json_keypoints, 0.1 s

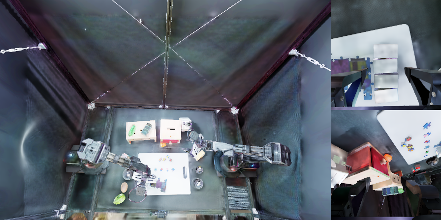R 85 -144 163, 22 67 -71, -88 45 15, 63. L -140 108 32, -26 4 -96, 16 99 -1, 63. Camera -205 19 1252, 44 -2 -90, 2 -100 4
{"right": {"points": [58.5, -225.1, 248.2, 121.3, -163.1, 157.0, 48.5, -125.8, 169.8]}, "left": {"points": [-108.3, 103.7, 147.8, -132.9, 149.0, 31.8, -146.3, 67.2, 32.3]}}

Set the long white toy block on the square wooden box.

{"right": {"points": [58.5, -225.2, 248.4, 121.3, -163.0, 157.2, 48.5, -125.8, 170.1]}, "left": {"points": [-106.4, 105.5, 144.4, -131.1, 152.9, 29.3, -144.2, 71.1, 28.2]}}
